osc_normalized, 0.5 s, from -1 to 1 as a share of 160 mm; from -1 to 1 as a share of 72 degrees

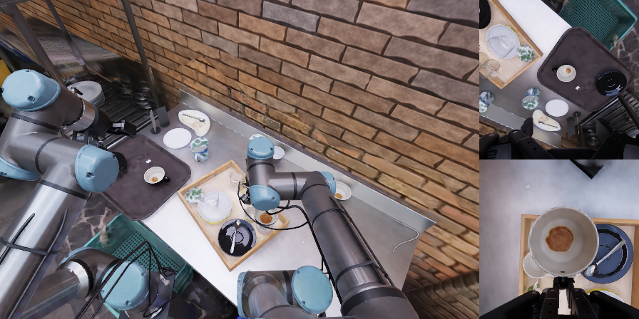R 304 -110 152, 0 0 -100, -64 77 0, 13. L 370 317 432, 49 -2 -87, 1 100 -2, 88. Camera -129 -56 958, 62 1 -79, 2 -100 1

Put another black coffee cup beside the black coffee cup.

[0.172, -0.419, -0.094, 0.002, -0.004, 0.442, 1.00, 0.000, 0.000, 0.000, 0.000, 0.000, 0.000, -1.00]
